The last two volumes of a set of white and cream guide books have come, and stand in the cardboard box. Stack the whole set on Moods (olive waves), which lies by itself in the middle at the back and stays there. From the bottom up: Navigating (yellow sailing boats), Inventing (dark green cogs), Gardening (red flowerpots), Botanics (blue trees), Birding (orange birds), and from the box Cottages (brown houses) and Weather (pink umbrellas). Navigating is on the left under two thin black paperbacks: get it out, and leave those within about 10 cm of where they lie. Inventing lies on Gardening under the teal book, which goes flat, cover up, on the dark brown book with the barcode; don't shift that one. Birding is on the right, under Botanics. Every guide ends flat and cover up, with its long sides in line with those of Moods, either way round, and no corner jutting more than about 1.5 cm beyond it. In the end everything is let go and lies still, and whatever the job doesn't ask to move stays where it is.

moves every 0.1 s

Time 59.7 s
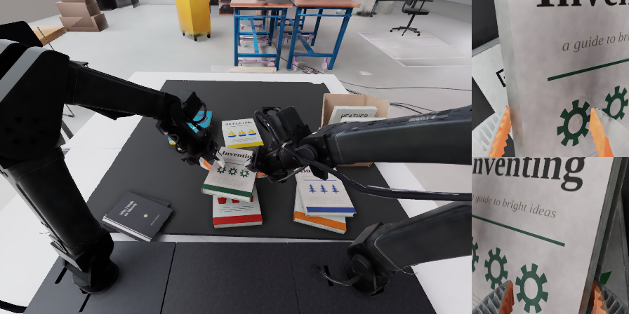C544 R510608346451578539584555496042 L485611353557582500579445474044

R474472512506490513500 L516486499498507491500
R477477523503488511500 L517484512498504492500
R479484533501486509500 L518485523499500492500
R481485539502483508500 L519484530500497492500
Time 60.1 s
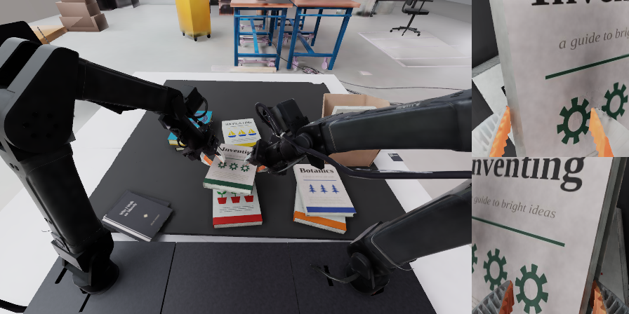C544 R511608353450579535584555497042 L486610358557582500580445476044

R482484538503481509500 L520483531500496492500
R482482535503480510500 L521483532501495492500
R481483534503479510500 L520485534501495493500
R480484533502479510500 L519487534501494493500
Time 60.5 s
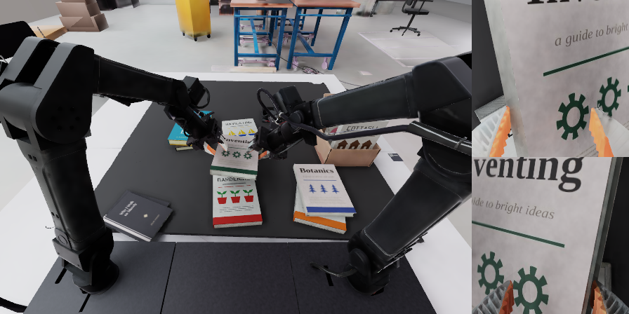C544 R513608366448580530584554503042 L487608369558582505581444482044

R480486531501479510500 L520487536501494493500
R480487529500479510500 L520486536501494493500
R480488528500479511500 L521486536502494494500
R480489526499479511500 L520486536502494494500
